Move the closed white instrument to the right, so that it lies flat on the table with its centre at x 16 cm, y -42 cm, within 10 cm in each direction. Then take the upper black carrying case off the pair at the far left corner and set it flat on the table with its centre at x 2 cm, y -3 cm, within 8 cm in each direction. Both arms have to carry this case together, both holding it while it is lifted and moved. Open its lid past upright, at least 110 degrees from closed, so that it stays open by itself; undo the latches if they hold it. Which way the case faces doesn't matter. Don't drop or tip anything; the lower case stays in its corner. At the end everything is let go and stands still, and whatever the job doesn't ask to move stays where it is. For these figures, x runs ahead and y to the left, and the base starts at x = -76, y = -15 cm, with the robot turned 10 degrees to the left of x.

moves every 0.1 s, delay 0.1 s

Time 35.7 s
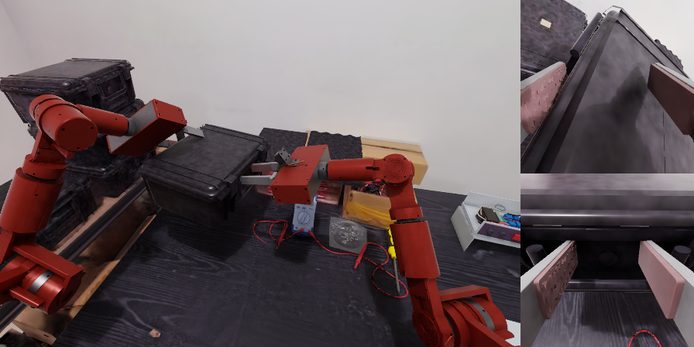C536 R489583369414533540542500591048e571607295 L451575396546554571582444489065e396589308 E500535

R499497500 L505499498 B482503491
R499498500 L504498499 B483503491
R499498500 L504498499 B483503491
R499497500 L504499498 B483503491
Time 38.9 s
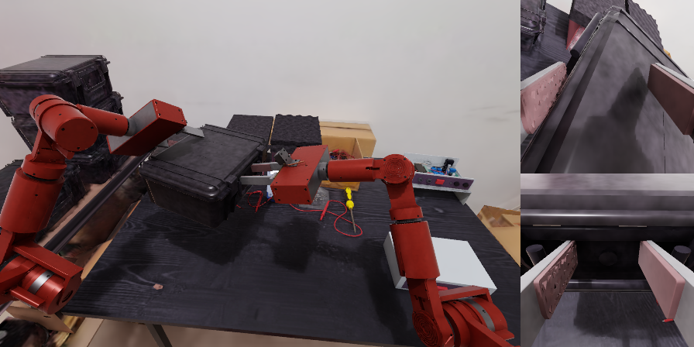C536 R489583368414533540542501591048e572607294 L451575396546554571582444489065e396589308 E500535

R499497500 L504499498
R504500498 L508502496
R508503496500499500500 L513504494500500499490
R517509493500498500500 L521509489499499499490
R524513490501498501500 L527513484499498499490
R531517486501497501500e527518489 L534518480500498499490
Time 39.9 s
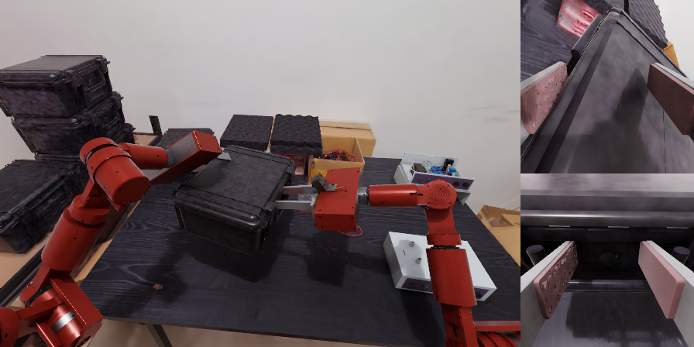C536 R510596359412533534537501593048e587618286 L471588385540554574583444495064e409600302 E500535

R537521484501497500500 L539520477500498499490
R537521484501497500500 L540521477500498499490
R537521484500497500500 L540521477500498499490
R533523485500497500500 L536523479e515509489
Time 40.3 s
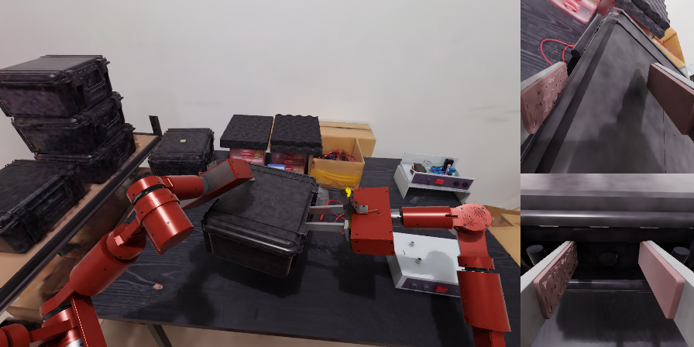C536 R525605353411533531533501594048e597623279 L485597377537554575583445499064e416605298 E500535

R528525487 L532524481500499498490e511509489
R520527491501499501500 L524526486
R513529494 L518529490
R505527497 L511527494500500499504
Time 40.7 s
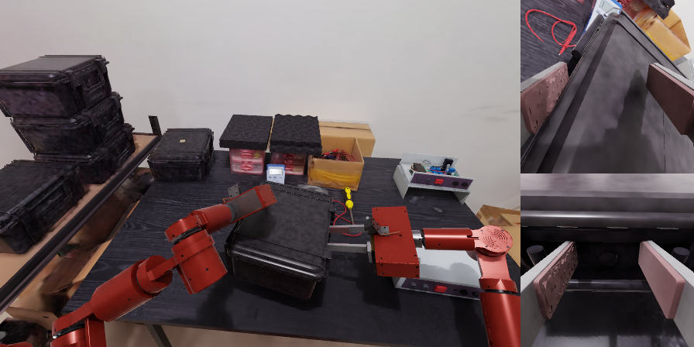C536 R538618347410533528530501595048e604628269 L497610370535554577583445501063e421610292 E500535

R500524499 L506524497
R499518500 L505519498
R499513500 L505515498e503511486
R498509500 L505510498e505510486
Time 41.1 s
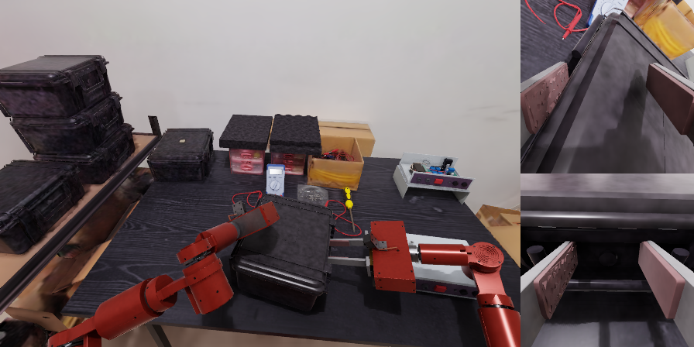C536 R539628347410533528530500596048e605630264 L498620369534554577584445501062e420615288 E500535

R498507500 L505508498
R499504500 L504505498
R499503499 L505502498
R498501499 L505500498
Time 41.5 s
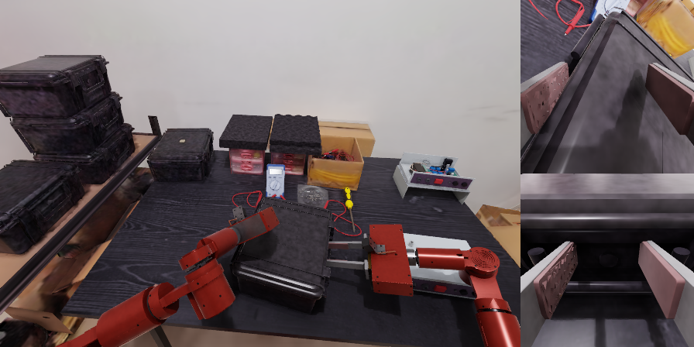C536 R539631347410532528530499596048e604630263 L498623369534554577584445501061e421617284 E500535

L505499498
L505498498
L504498498
L504499498
L505499498
L505498498
L505498498
L505498498499501498514
R499499500 L504497498499501498505
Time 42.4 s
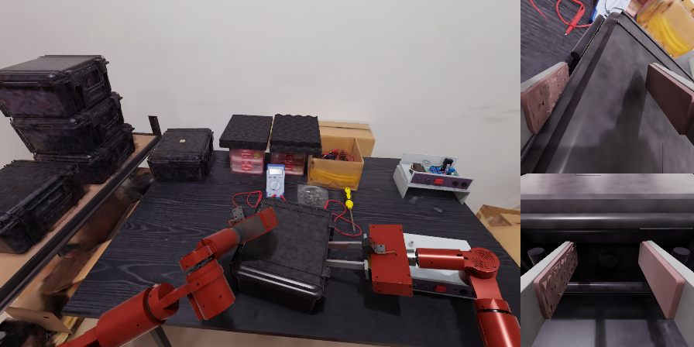C536 R539631347409532528530499596048e604630263 L498623369534553577583445501066e420617284 E500535

R502500499 L502496499500501499514
R505501498 L499496501500500499515
R511502494499499501495 L496493505500499499513e502499500
R516503490500499502495 L490492509500498500509e501498502
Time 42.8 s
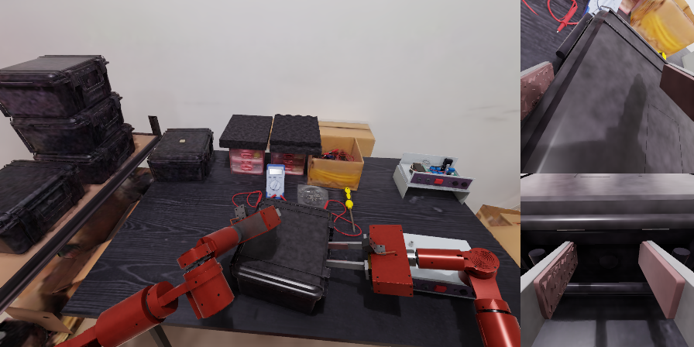C536 R539630346409530527529500596046e605631262 L500621369537553576582443500088e420617285 E500535

R514506480500500502474 L485481510500500501500
R510507472500500503475 L481471512501501502500
R502507473501500503471 L479468514503507504500
R497506476500500502478 L479468515505513506500
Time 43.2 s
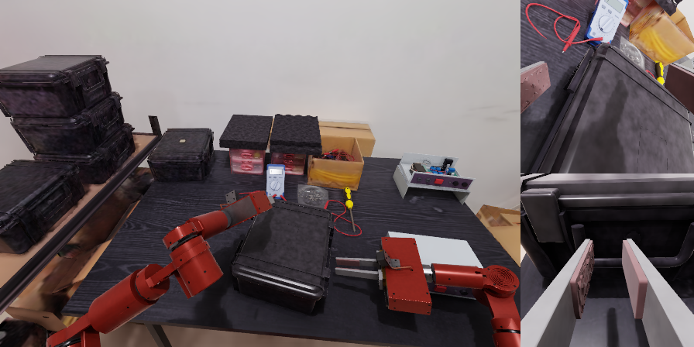C536 R544632339408527527528501596021e607632255 L495614372536553577583444500093e419614288 E500535

R496503484500500501495 L479473518506518508500
R496502492 L480478519507521510500
R496501495 L480480520508522511500
R497501495500500501500 L481480520508523511500
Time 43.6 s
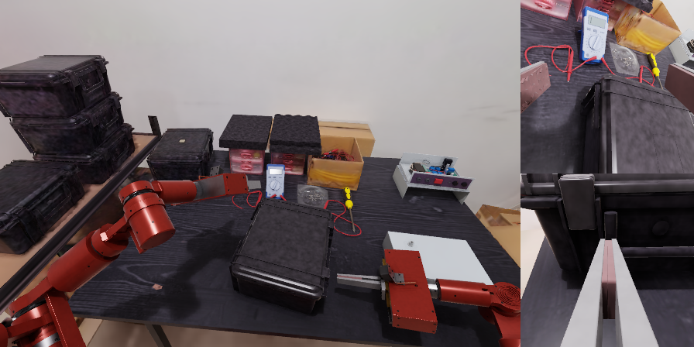C536 R543634331407526527528501596000e606634247 L485601380552552568585458468093e400603300 E500535

R497501495 L479480520508522510500
R496501495 L479479520508522510500
R496501495500500501500 L480480520508522511500
R496501495 L481479519507522510500
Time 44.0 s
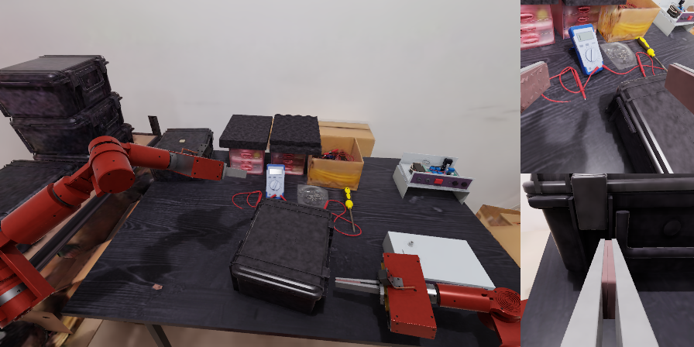C536 R542635329407525527528501596000e605634245 L477594388565554554572478435093e384585308 E500535

R496501495501500501500 L482479519507521509500e504462512
R497501495 L484480517507520509500e516465511
R498501497 L490485510504514506500
R498500498 L494489507502508503500
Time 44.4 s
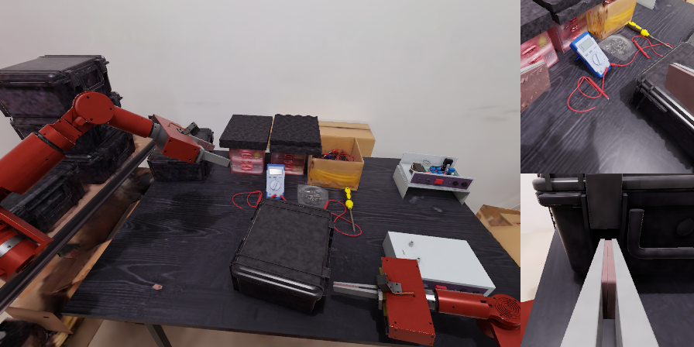C536 R540635327407524527528501596000e604635242 L469586396570559539551496414093e384569313 E500535

L498494503501505502500
L500497501
Le502504500
Le502506499
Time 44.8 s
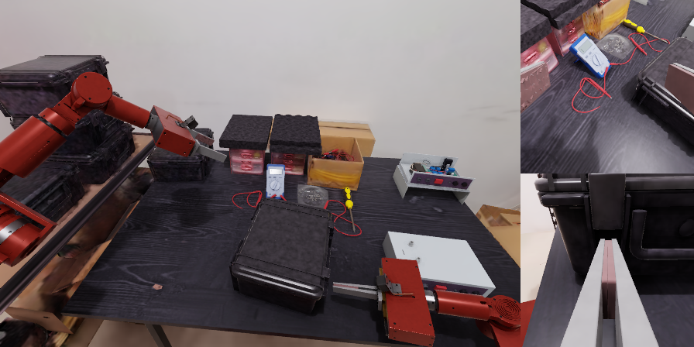C536 R540635327407523528528500596000e604635242 L468584398571561535546498411093e387564314 E500535

hold
hold
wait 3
R498500501
R495501502500499501500
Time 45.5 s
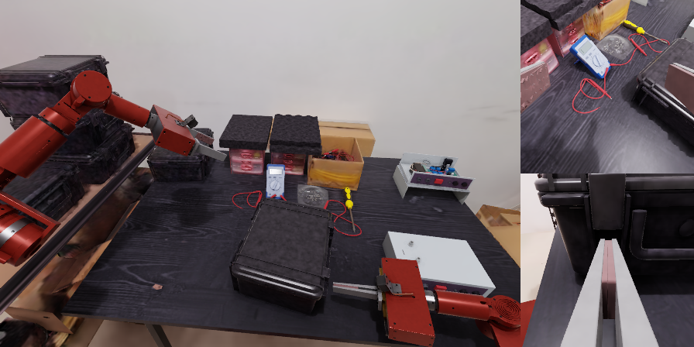C536 R540635327407523528529500596000e604635242 L468584398571561536546498411093e388565314 E500535

R491502502500498501500
R487503502500497500500 Le504508499
R490500502 Le506509499
R495498502
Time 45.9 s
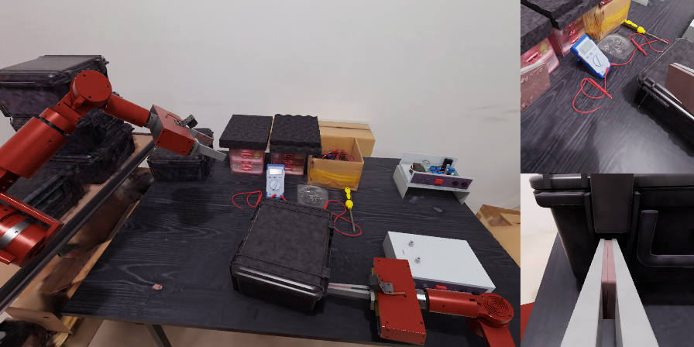C536 R536636327406522525526501597000e602635244 L467584398571561536546498411093e389565314 E500535

R499496501
R502493500
R504492499
R505492499 Le506508499
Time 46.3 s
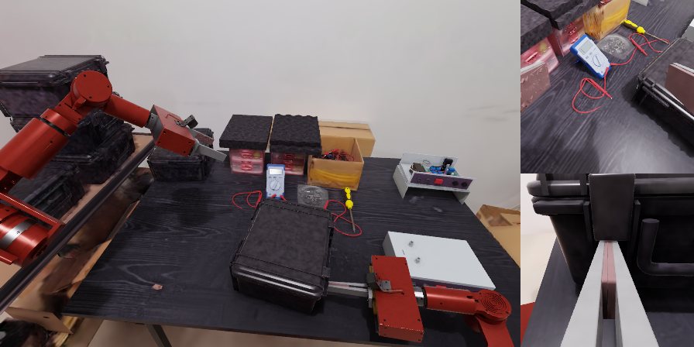C536 R535634328406523525525501597000e602635245 L467584398571561536546498411093e390566314 E500535

R505488498 Le506509499
R505486498
R503481499
R501475500
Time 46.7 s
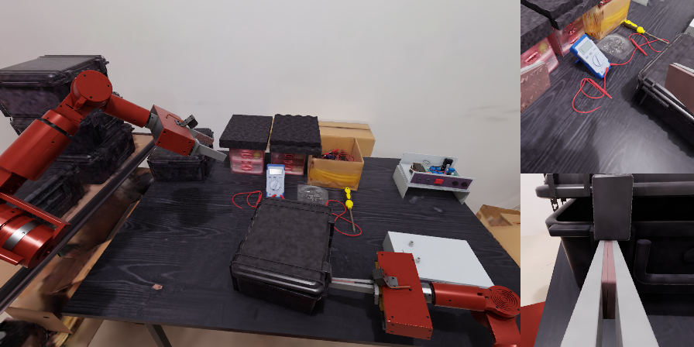C536 R537629327406523525525501597000e603635246 L468584398571561535546498411093e391567314 E500535

R496471502
R491468503 Le505507499
R483466505 Le506507499
R477466507
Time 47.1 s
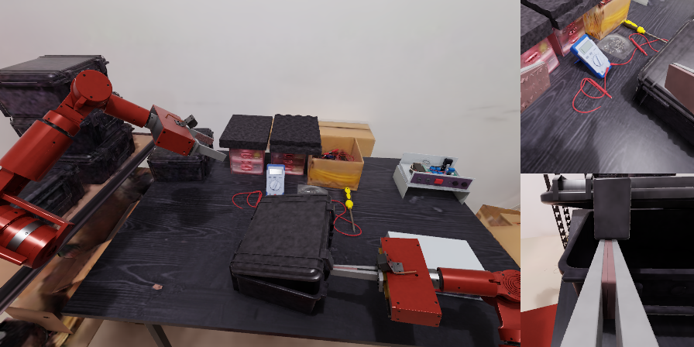C536 R535616328406523524525501597000e603633253 L467584398571561536546498411093e392568314 E500535

R471464508
R466462509
R464460510
R463460510
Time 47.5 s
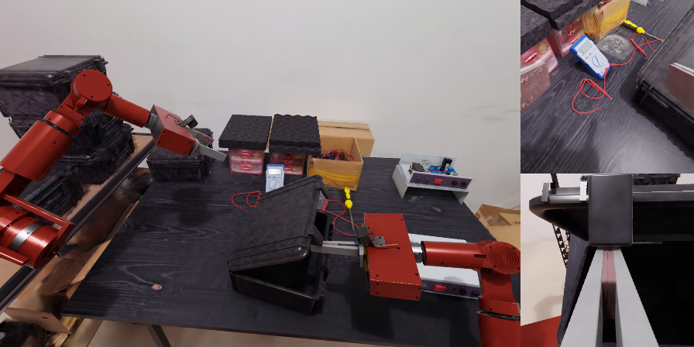C536 R522601332406523525526502597000e596630265 L468584398571561536546498411093e393568314 E500535

R460464510 Le505506499
R458466511 Le506507499
R455473512
R452478513
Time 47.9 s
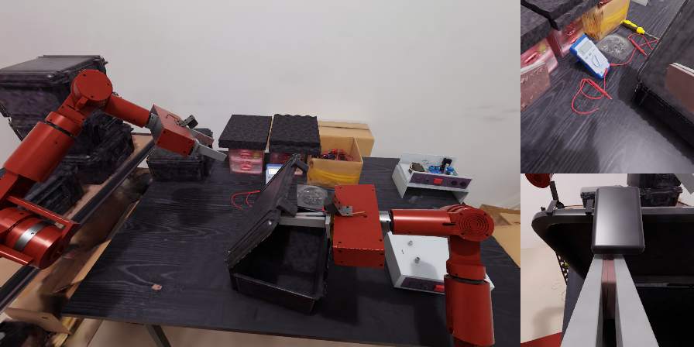C536 R504586336406523525526501597000e585623279 L468584398571561535546498411093e395569314 E500535

R453486511
R455491511
R461496510e488489510
R467499508e494491509
